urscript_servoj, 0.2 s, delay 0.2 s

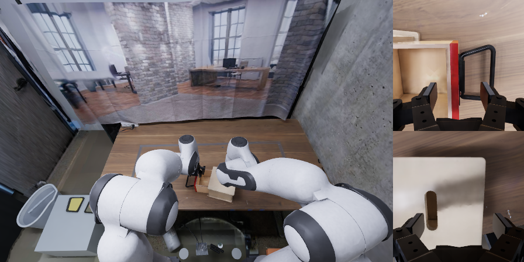R joints 19 -6 -1 -149 0 142 -11, 412 -117 153, 0 0 -100, -28 -96 0, 79. L joints -23 6 4 -140 -9 146 134, 456 84 119, -2 -8 -100, 18 98 -8, 51. Camera -57 46 1089, 66 2 -75, -1 -100 -3
servoj([0.3310, -0.1113, -0.0195, -2.5963, -0.0009, 2.4807, -0.1868]) # right
rq_move(18) # right
servoj([-0.3961, 0.1017, 0.0658, -2.4470, -0.1584, 2.5431, 2.3398]) # left
rq_move(101) # left

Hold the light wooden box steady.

servoj([0.3296, -0.0730, -0.0219, -2.6066, -0.0010, 2.5239, -0.1907]) # right
servoj([-0.4029, 0.1468, 0.0553, -2.4406, -0.1659, 2.5876, 2.3326]) # left
rq_move(102) # left
